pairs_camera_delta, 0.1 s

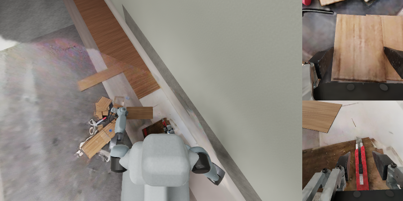R 161 269 1388, -22 -41 89, 95 -29 10, 41. L -428 146 1513, -47 10 88, 31 -91 28, 85. Camera 1481, 0 -34 -94

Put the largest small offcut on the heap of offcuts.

R: position x=+0 y=+0 z=+0 rotation rx=+0.0 ry=-0.1 rz=+0.0 grip=+1 | L: position x=+0 y=+3 z=+0 rotation rx=+0.0 ry=+0.4 rz=-0.1 grip=-13
